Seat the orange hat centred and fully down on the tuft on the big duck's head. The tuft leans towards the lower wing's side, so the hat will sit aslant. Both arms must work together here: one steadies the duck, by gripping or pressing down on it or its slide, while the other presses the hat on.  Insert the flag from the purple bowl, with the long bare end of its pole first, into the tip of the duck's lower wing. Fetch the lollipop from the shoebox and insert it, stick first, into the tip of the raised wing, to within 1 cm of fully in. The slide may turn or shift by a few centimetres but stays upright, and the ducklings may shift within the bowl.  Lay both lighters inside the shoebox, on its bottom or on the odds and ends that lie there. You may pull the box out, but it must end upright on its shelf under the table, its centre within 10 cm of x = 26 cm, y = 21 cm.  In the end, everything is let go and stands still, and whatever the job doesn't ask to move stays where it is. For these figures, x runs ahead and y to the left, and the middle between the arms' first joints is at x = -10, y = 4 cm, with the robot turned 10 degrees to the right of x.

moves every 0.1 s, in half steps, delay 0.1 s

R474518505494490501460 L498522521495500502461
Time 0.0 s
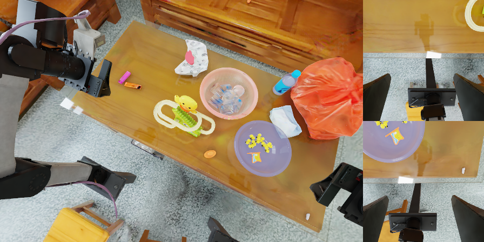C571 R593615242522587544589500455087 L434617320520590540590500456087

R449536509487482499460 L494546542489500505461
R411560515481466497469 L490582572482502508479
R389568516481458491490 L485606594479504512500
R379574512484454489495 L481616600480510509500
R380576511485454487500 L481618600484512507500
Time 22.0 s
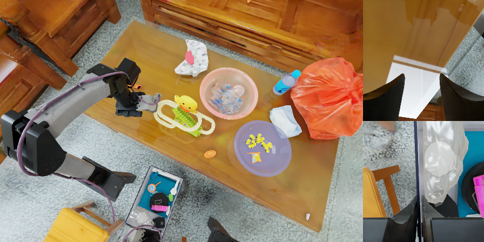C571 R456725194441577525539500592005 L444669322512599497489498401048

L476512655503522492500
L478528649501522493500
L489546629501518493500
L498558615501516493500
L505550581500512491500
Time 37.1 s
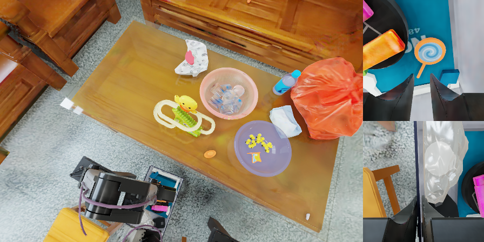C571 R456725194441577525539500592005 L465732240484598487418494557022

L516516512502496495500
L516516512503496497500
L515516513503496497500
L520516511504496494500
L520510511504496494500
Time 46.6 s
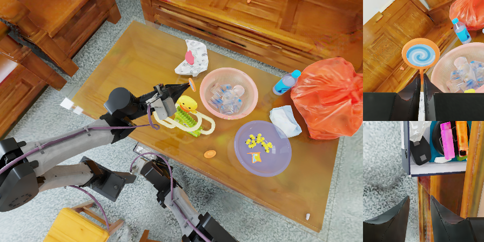C571 R477706263467583545544472585028 L506615320593483534537559428003

R572386444489508529493
R557380462496512530493
R550382485504516533500
R550388500508520534500
R555400515512522532500
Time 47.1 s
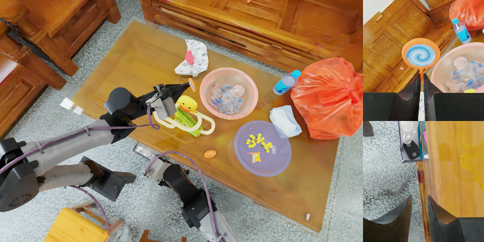C571 R487672261450570551554479581021 L506615320593483534537559428003

R558410523511524530500
R561416534513524529500
R558410547516522530500
R556404554517520530500
R553394562520520531500
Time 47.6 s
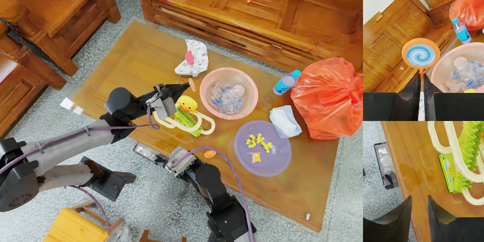C571 R499646272446546570570479568021 L506615320593483534537559428003

R554386564522520530500
R555388565522520530500
R554392564520518531500
R554398564517518530500
R540424566509516526500
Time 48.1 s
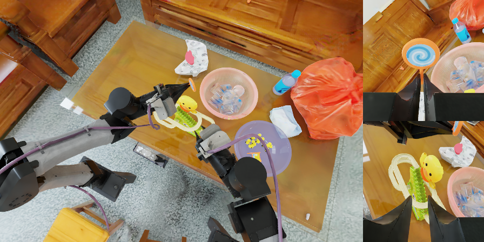C571 R511616287450516585583479552021 L506616320593483534537559428003

R526450569502514525500
R505488570495508519500
R490512572490506513500
R483530565486504508500
R483536556487504506500
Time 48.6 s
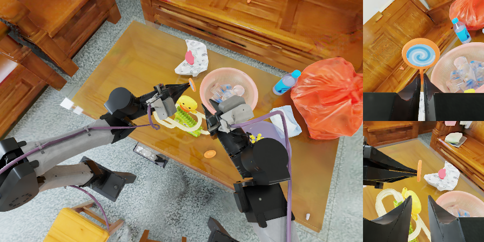C571 R514602301454501589588485546021 L506616320593483534537559428003

R489534535489504505500
R495530519489504505500
R496530511489504505500
R498528510490504502500
R498532510490504502500
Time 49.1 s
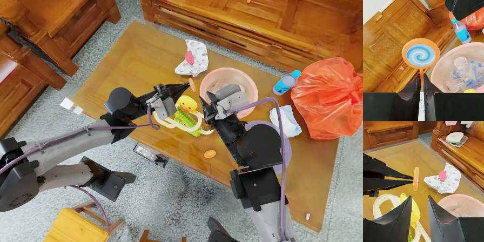C571 R513602306454501589588486546021 L506616320593483534537559428003

R498532510490504502500
R497530508490504502500
R497522503492504501500
R500514500494502501500
R502510499
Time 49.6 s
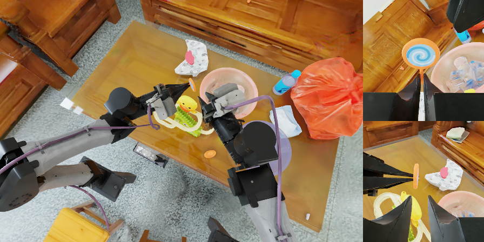C571 R512605307455504589589489545021 L506616320593483534537559428003

R500506500
R500504500
R500504500
R500504500
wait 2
R491504504499502503500
R481506506497506503500
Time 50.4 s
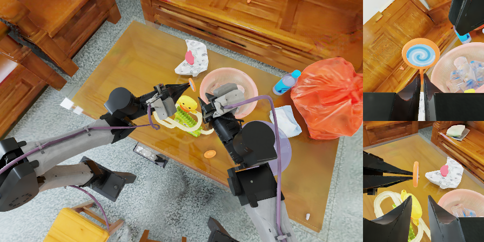C571 R512606307456505590589489544021 L506616320593483534537559428004

R480504513499506503500
R484498518
R493488523
R493482523
R491480524
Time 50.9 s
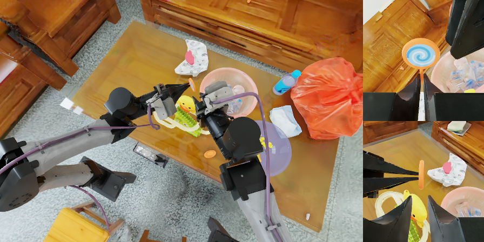C571 R509610309458508590590491543021 L506616320593483534537559428004

R490480522
R491482519
R492482517
R496482511
R496482506
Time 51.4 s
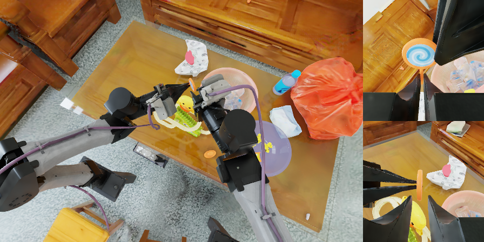C571 R507609313458508591590491542021 L506616320593483534537559428004

R496482502
R496482502
R496482502
R498482501
R498486501503500503479
R500492500501500502479
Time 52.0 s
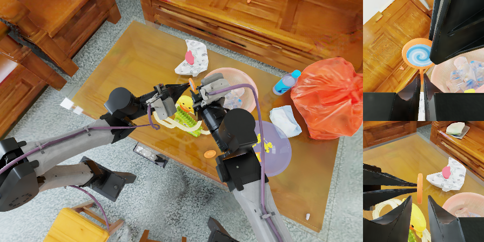C571 R507608314458506591590491542015 L506616320593483534537559428004

R500494500501500502493
R500494500
R500496500
R500496500
R500496500
R500496500
R500496500
R500496500
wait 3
L500500500501500502524
L500500500501500502524
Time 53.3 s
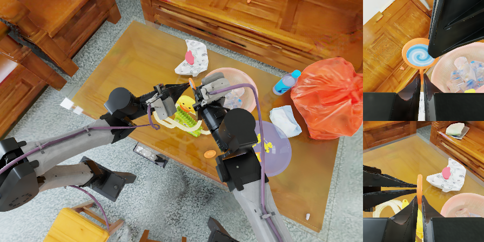C571 R507608314459506591590491542005 L506615320593483534537559428006

L500500500501500502516
R502510499
R502510499
R502510499
R502510499 L487498495
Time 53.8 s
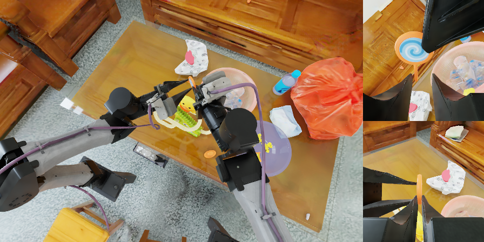C571 R507606314459504591591492542005 L506616320593484534537559428026

R501510497 L474500492
R502510499 L455504483
R500510500 L438512479
R501506506490496493496 L418538468518502512510
R499502513484494489496 L404560461536506523510
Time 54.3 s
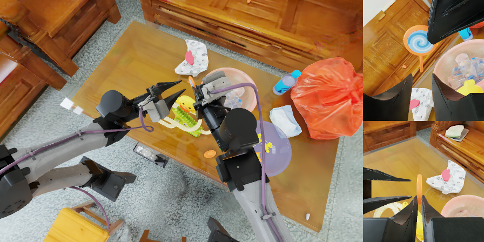C571 R507607314459506591590492542005 L499616319592483535538560430028

R488492518476490484496 L409556453554522538506
R487488519470488482496 L422538447566538545500
R475498522470484481496 L442550432575536550500
R461508526471480480496 L455574417582532551500
R455520526478474479496 L463608422584516552500
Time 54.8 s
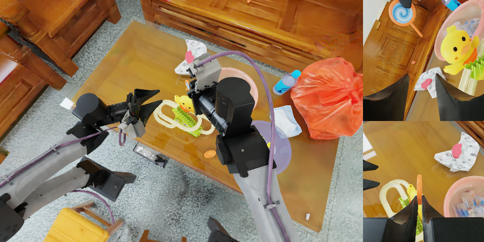C571 R504611315455537582587495550005 L482627312597501523511585448036

R450524526483470481496 L462624443586502552500
R452528519492470486496 L469618465575492541500
R456530515498472490496 L479606483565488533500
R470528507502480495496 L494578501546488515500
R479524507504486498496 L503566507530488504500
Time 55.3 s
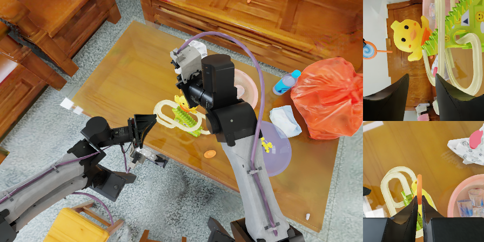C571 R498620320450553568578494562005 L477647301596515525486599492036

R484518503502490499496 L510560507512490497500
R487520495497492499496 L510560502500494496500
R489512494 L504548500494496496500
R489514496 L500544496489496500500
R491514495 L496534491489498500500
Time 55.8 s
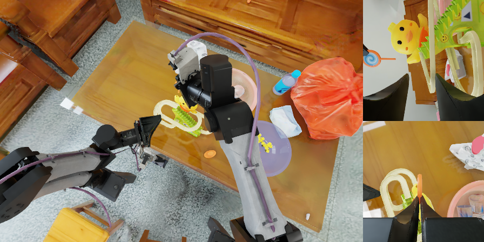C571 R497620321447552568576493565001 L480653303595506529492599507036

R492512497 L494524492489498500500
R492508497 L492522491490498502500
R492502497 L492518491492498501500
R495502498 L492518491492500501500
L493518488492500501500
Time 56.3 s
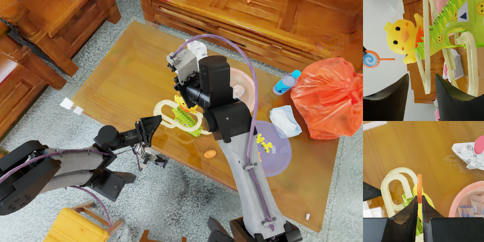C571 R496622320446552566575493566005 L480655304595506530492600505036

L496512491494500501500
L498506495
hold
hold
hold
